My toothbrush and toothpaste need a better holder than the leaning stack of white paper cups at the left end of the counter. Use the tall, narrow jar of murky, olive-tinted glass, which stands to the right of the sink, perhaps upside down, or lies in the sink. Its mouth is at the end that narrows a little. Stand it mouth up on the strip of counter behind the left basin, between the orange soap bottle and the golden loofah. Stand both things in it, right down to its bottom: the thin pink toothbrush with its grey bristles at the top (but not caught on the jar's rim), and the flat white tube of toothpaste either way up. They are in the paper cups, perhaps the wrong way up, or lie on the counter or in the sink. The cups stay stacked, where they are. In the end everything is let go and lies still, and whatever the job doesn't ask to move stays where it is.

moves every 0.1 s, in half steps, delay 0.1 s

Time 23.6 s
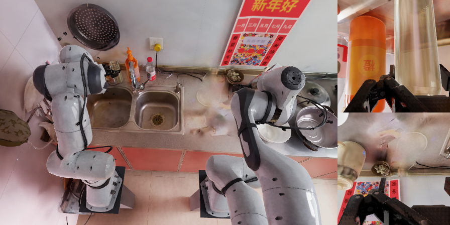C561 R592679378503587549400501505088e565637229 L418750473548553570417500556064e420632354

hold
hold
hold
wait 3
L500500500500500498524
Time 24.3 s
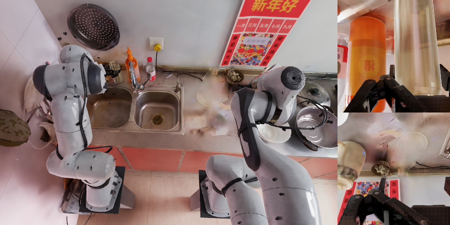C561 R592679378503587549400501505088e565637229 L419750473548554570418500557064e420631354

L500500500500500498524
L500500500502500500524
L500502500500500500516
L500502498500500500506
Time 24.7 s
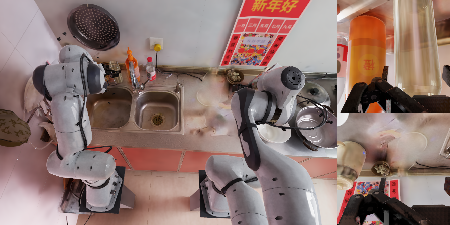C561 R592679378503587549400501505088e565637229 L419749473548553570418500557088e420631353

hold
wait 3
L489486487
L480470471
L463444450490496497500
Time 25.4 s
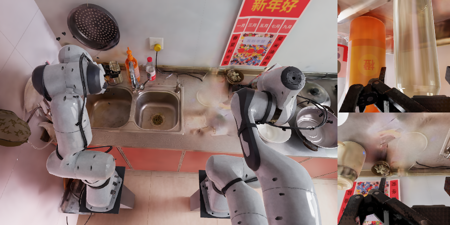C561 R592679378503587549400501505088e565637229 L416747471548553570417500556088e419629350

L453432441480490493500
L447436455463482490489
L454452471453478489489
L473478491468486494492
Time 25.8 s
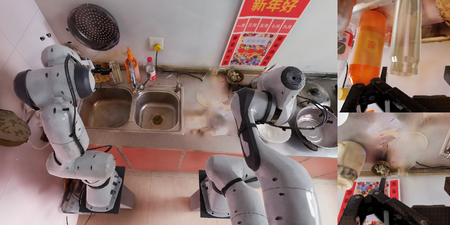C561 R592679378503587549400501505088e565637229 L406734461544565562412518544077e417621339

L459472490468478496491
L445468483462470494491
L457462486470478498493
L449460487474474501489
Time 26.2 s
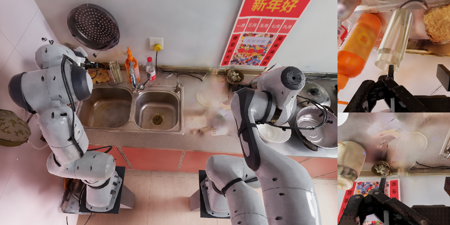C561 R592679378503587549400501505088e565637229 L396727460537576553407528524068e417618335

L433468484466462502489
L449466491476474503489
L443460489480472505488
L419466487474456507490
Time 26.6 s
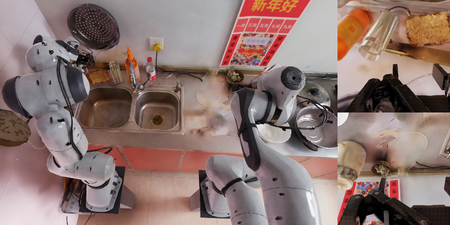C561 R592679378503587549400501505088e565637229 L384721457524586546404529496053e416616331

L401446486471450514484
L401444484475450513491
L405456481477448519487
L409456483477448521494
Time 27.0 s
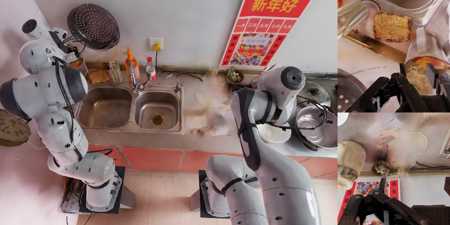C561 R592679378503587549400501505088e565637229 L362710453499594534412515455036e416616331

L413456483477448523494
L415456479477448523500
L427460478477450523500
L435462478477452525500
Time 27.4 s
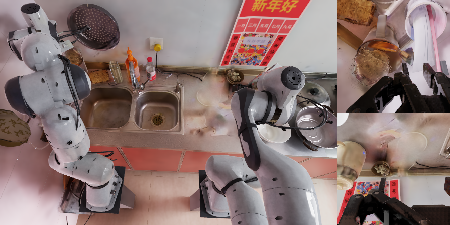C561 R592679378503587549400501505088e565637229 L344702449474596513435492425029e418619336

L453470483483464521500
L469478488489474517500
L486490493494488506500
L496494498
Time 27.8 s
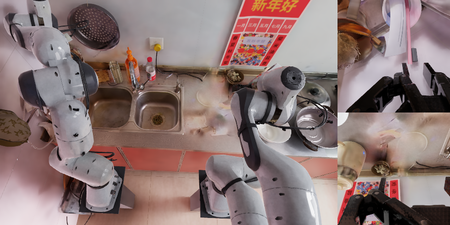C561 R592679378503587549400501505088e565637229 L337697446462593498452478415029e420622342

hold
hold
hold
L492516500502500504500
L482534501504502506500
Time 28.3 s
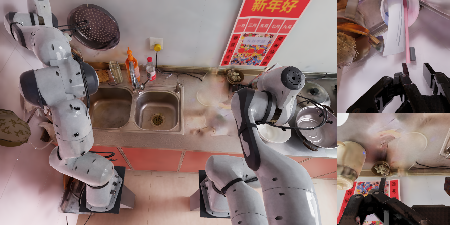C561 R592679378503587549400501505088e565637229 L337698446462593498452478415029e420623343

L478546499504502508500
L480542501502502506500
L484530503
L486526503
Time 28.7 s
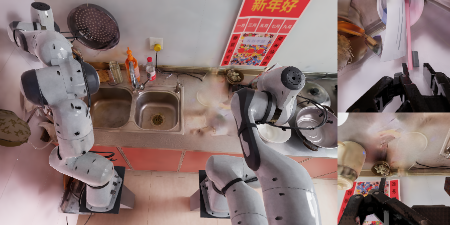C561 R592679378503587549400501505088e565637229 L333706446459591500452478415029e420624344

L490522503
L492518502
L496510502500500500471
L500504502500500500471
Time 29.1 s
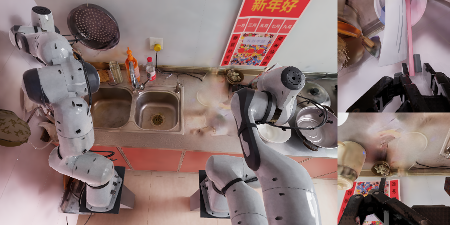C561 R592679378503587549400501505088e565637229 L331710445459591500452478415026e420625346

L500498502502500500475
L500498502502500500480
L500500502500500500480
L502500500500500500480
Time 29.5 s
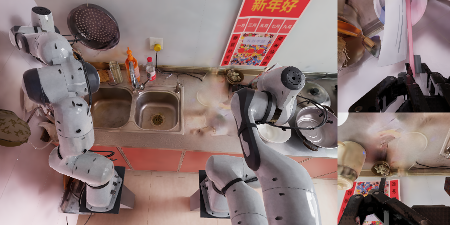C561 R592679378503587549400501505088e565637229 L331710446459591500452478415020e420624345

L504484500504500504490
L504468500506500508490
L510454497509504510490
L510452497509504510490
